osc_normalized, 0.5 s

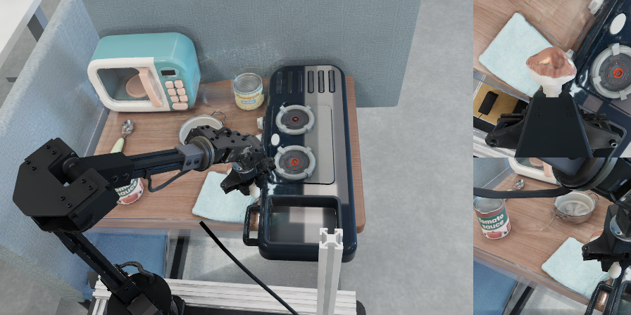R 227 -153 86, 21 0 -98, 47 -88 10, 14. Camera -205 -248 744, 59 15 -79, 8 -99 -13

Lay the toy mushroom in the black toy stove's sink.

[-0.051, -0.074, 0.056, 0.012, 0.006, -0.567, 0.70]
